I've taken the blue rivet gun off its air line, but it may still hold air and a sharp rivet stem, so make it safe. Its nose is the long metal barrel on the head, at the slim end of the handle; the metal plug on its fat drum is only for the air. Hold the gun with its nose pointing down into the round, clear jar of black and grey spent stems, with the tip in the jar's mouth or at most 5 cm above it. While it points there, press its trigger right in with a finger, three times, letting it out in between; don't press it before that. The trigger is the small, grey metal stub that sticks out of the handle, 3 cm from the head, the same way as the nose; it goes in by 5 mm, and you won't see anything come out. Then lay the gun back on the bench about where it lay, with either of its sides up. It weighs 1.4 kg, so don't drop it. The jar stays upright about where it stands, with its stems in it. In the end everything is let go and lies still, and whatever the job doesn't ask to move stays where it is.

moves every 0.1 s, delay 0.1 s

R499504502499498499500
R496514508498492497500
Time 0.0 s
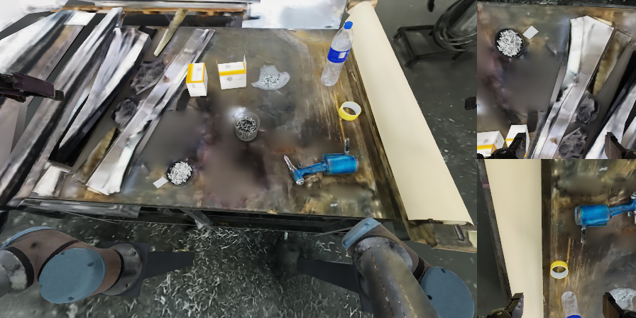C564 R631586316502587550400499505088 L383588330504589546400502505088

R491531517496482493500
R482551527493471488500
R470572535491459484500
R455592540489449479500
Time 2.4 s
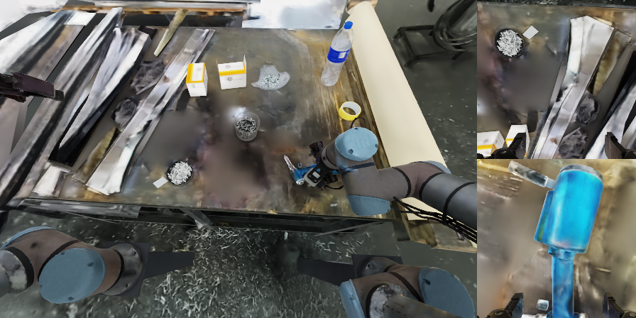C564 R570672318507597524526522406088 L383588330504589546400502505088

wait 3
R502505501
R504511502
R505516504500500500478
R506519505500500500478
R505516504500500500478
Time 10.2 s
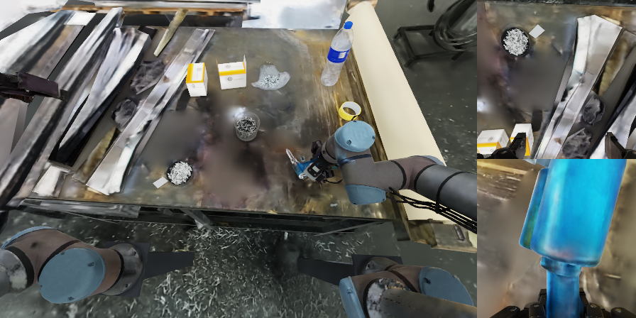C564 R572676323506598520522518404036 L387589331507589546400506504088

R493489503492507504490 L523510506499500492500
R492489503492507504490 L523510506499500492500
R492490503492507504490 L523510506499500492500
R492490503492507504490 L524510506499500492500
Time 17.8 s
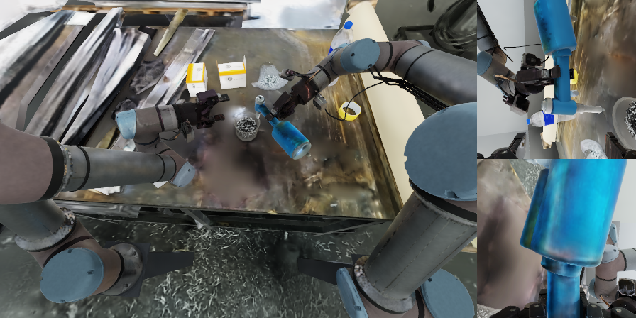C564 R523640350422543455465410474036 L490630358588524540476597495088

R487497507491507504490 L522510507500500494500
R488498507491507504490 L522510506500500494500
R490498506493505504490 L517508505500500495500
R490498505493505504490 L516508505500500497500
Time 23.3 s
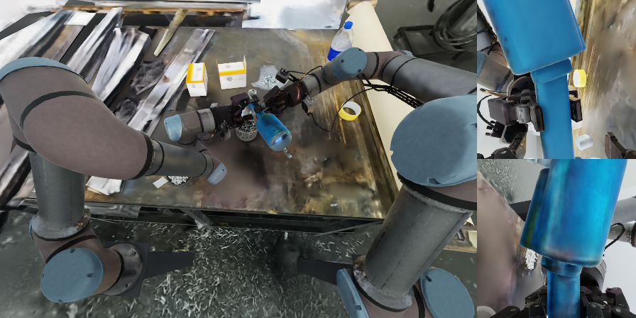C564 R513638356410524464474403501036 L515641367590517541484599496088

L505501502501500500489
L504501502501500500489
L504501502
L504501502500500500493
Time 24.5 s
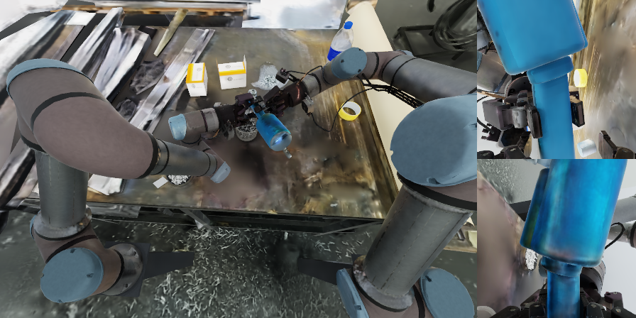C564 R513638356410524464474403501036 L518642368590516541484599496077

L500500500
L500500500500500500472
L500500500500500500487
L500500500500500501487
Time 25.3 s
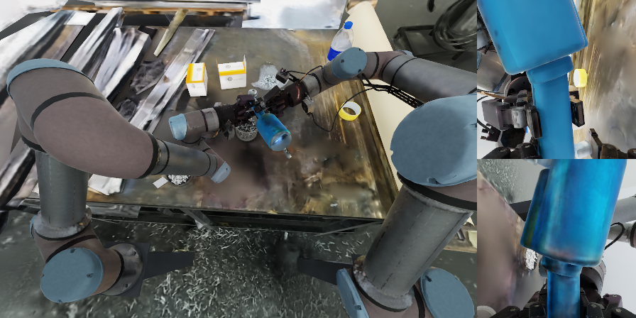C564 R513638356410524464474403501036 L518642368590516541484599496055

L500500500500500500521
L500500500500500500520
L499499500500500500505
L499500500500500500466
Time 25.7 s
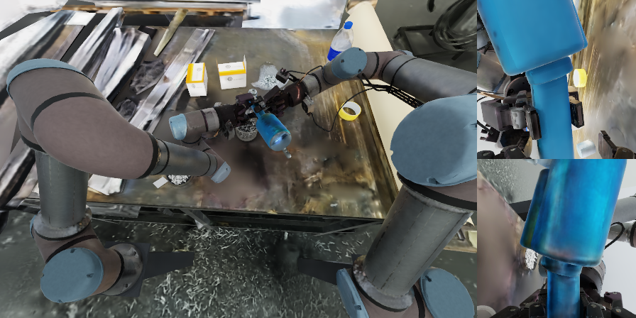C564 R513638356410524464474403501036 L518642368590517541483599496076

L500500500500500500466
L499500500500500500466
hold
L499500500500500500473
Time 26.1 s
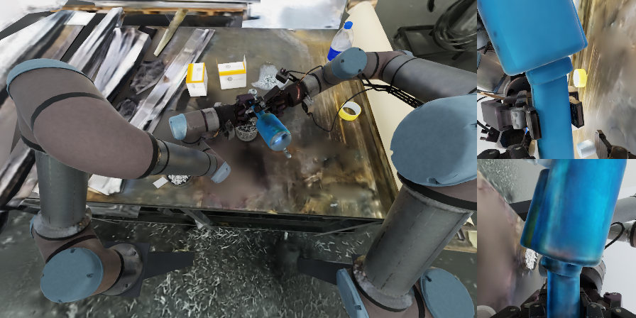C564 R513638356410524464474403501036 L518642368590517541484599496063

L500500500500500500487
L500500500500500500487
L500500500500500500487
L500500500500500500521
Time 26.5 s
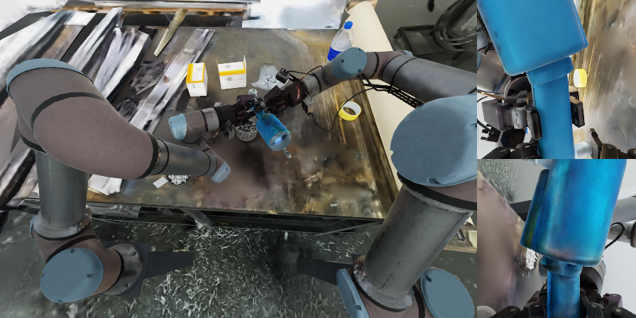C564 R513638356410524464474403501036 L518642368590516541484599496056

L500500500500500500521
L500500500500500500521
L500500500500500500521
L500500500500500500520
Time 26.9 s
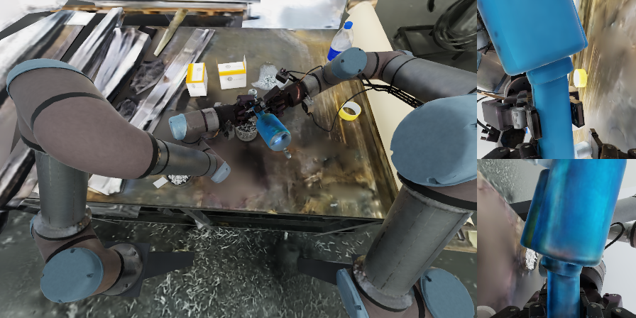C564 R513638356410524464474403501036 L518642368590517541484599496064

L500499500500500500505
L500499500500500500466
L500500500500500500466
L500500500500500500466
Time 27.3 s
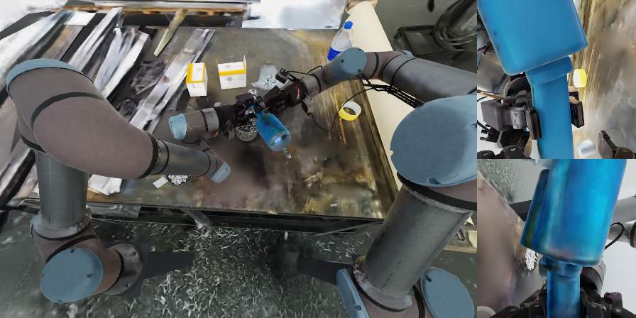C564 R512638356410524464474403501036 L518642368590517541483599496076

hold
L500500500500500500473
L500500500500500500487
L500500500500500500487
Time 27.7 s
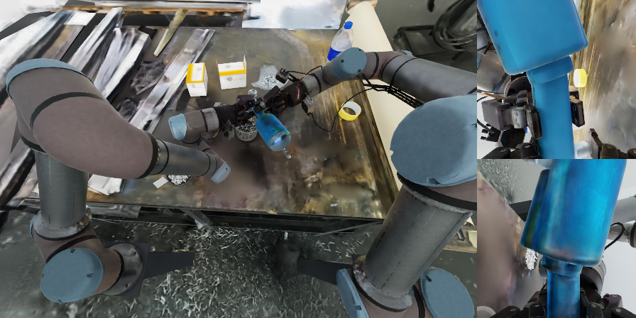C564 R512638356410524464474403501036 L518642368590517541484599496055

L500500500500500500487
L501500500500500500533
L501500500500500500533
L501500500500500500533
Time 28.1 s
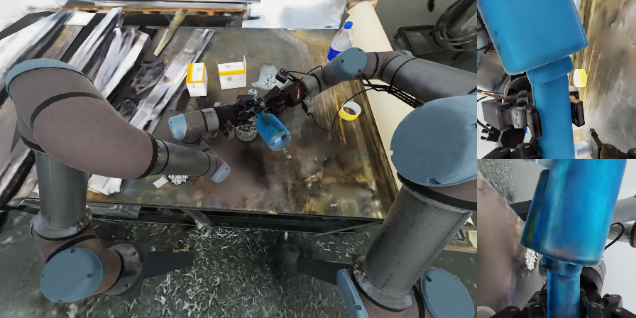C564 R512638356410524464474403501036 L518642368590517541484599496055

L500500500500500500533
L495499498500500500531
L490497495500500500515
L485497493
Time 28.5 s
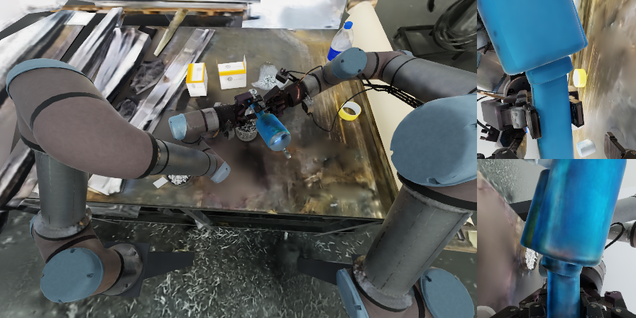C564 R513638356410524464474403501036 L518642368590517541483599496088

L481496491
R504500497 L479496491
R509500495501499500490 L477495490
R513500492502498499490 L477495490
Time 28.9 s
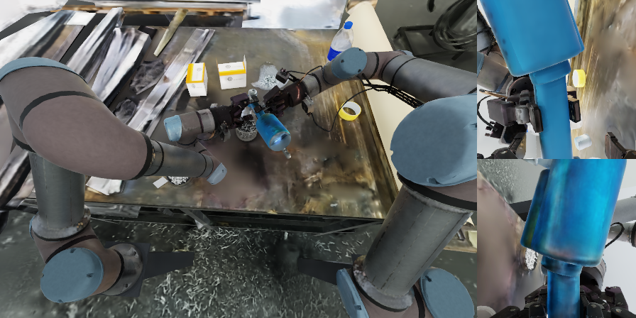C564 R513638356410524464474403501036 L513641366590517541483599496088

R515501491502498499490 L477495490
R517502490505495497490 L478494490
R518503489508493495490 L479493491
R520504488511490494490 L480492491
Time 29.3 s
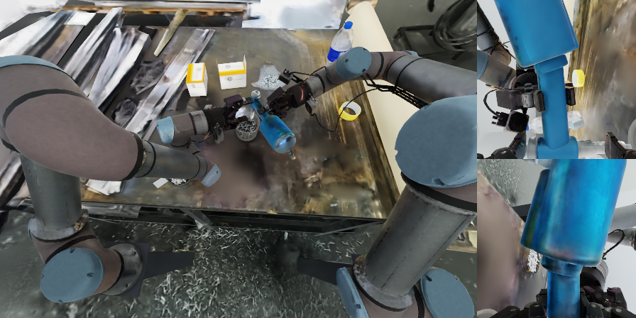C564 R516638354411525462473404499036 L509640364590517541483599496088

R516504490510491495490 L484493493
R517505490511491494490 L486492494
R517506490511490494490 L488491495
R519506489513489493490 L489489495
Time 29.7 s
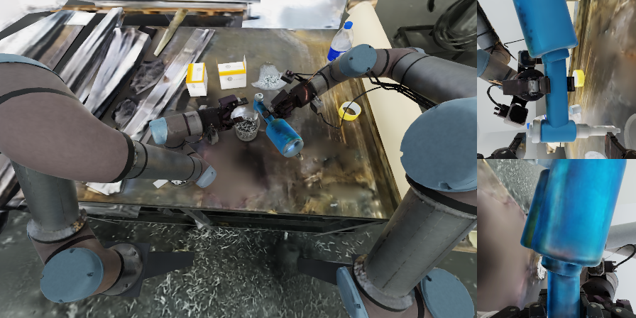C564 R520639351415533458469406488036 L505639362590517541483599496088

R516506491510491494490 L491491496
R517506490511490494490 L493491497
R517507490512490494490 L495491498
R518508489513489493490 L496490499
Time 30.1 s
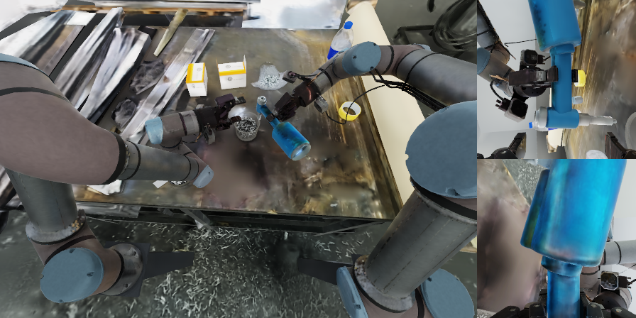C564 R524641349421541455466409477036 L503636361590517541483599496088

R515507491511491494490 L497492499
R516507491511490494490 L497494499
R516508490511490494490 L498496500
R517509489512489493490 L498498500
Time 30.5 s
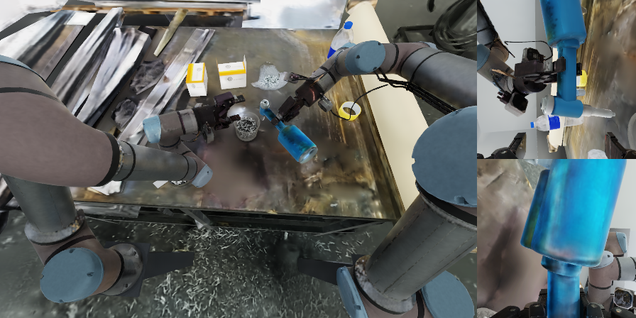C564 R529642346427550453463414465036 L502635361590517541483599496088

R514508491510490494490
R515508490511490494490
R516509490512489494490
R517510489513489493490
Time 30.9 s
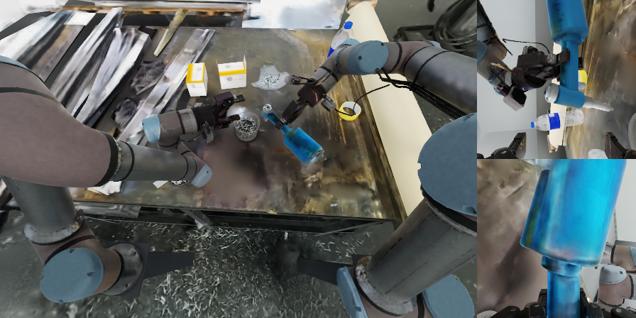C564 R533645344435559452462420453036 L502634361590517541483599496088

R514508491511491494490
R515509491511490494490
R515509491512490494490
R517510490513488493490
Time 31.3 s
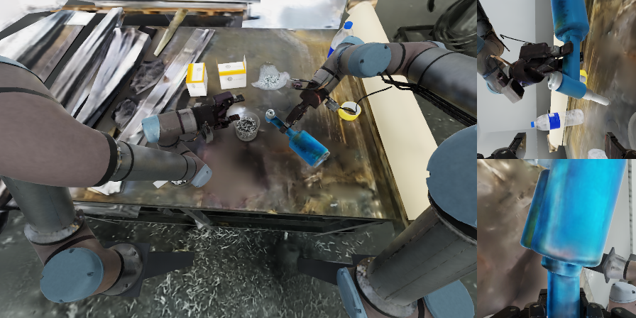C564 R537647342441566453462426444036 L502634361590517541483599496088

R514509491511490494490
R514509491511490494490
R515510491511490494490
R516511490512489493490
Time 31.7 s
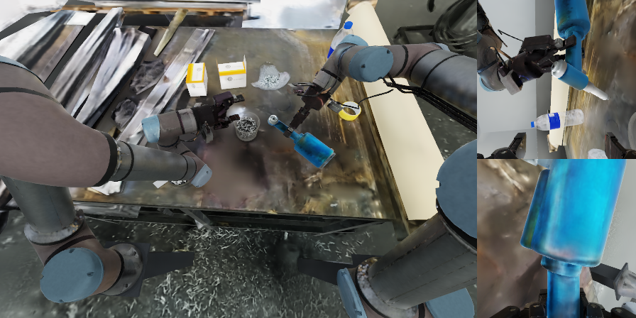C564 R540649340449573455464434434036 L502634361590517541483599496088

R514509492510491494490
R514510491511490494490
R515510491512489493490
R516512491513488493490
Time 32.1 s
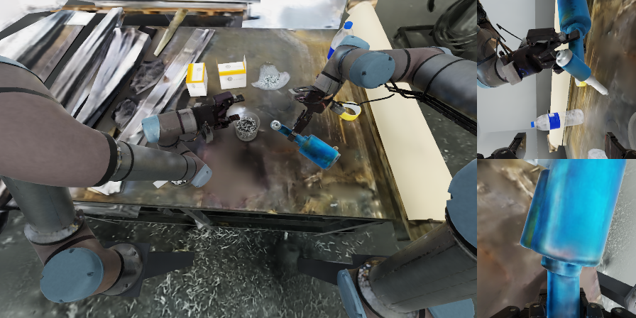C564 R544651338457580458466442425036 L502634361590517541483599496088

R514510492511490494490
R514510492511490494490
R515511492512490494490
R516512491513489493490
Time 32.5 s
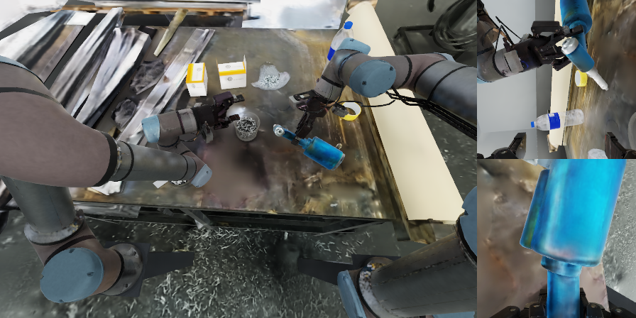C564 R548654335465586463470452418036 L502634361590517541483599496088

R513510493511491494490
R514511492511490494490
R514511492512489493490
R516513491513488493490
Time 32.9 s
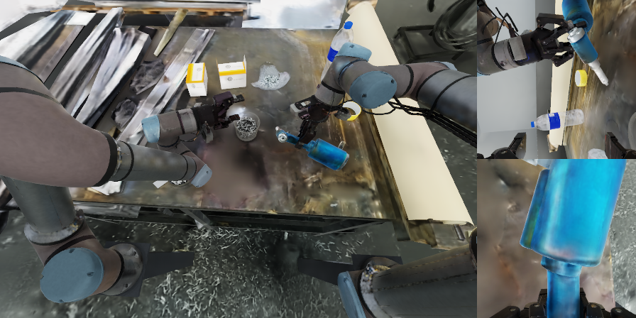C564 R552656334472591469475462411036 L502634361590517541483599496088

R513510493511490494490
R514511493511490494490
R514512493512490494490
R515513492513489493490
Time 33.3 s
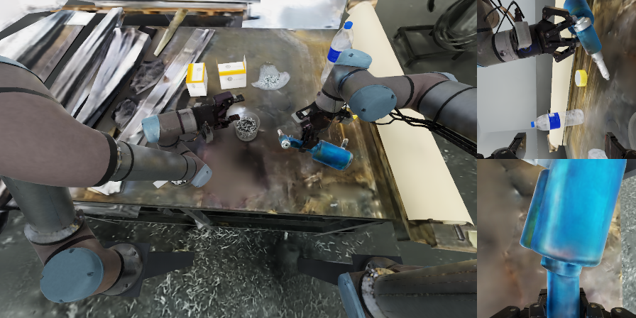C564 R556659331481595476482473405036 L502634361590517541483599496088

R512511493511491494490
R513512493511490494490
R513512493511490493490
R515514493512489493490
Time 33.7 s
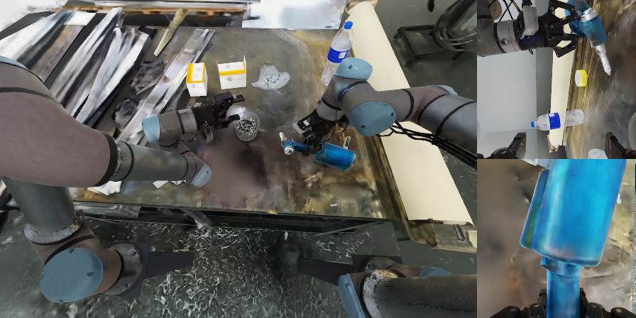C564 R558662330487598483488482402036 L502634361590517541483599496088

R512512494511490494490
R513512494511490494490
R513513494512489494490
R514514493513489493490
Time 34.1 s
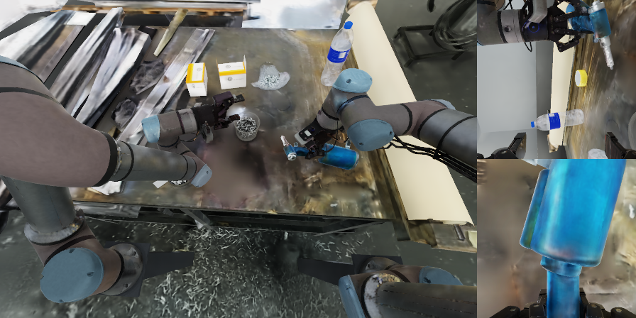C564 R562665328493599491496491401036 L502634361590517541483599496088

R512512494511490494490
R512513494512490493490
R512514494512490493490
R513516494513489493490
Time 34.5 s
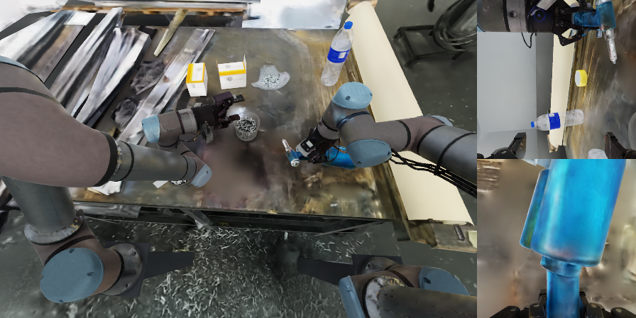C564 R565669326499600502505502400036 L502634361590517541483599496088

R510513495511491494490
R510514496511490494490
R510515496512489493490
R511517495513488493490
